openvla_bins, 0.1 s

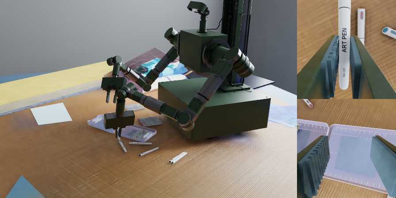R -234 11 2037, -13 95 -29, -94 -2 35, 43. L -167 194 1771, -13 76 64, 94 -12 32, 11. Camera 876, 0 -94 -34

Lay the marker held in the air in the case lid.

130 139 103 131 111 124 124 128 128 128 128 128 128 0
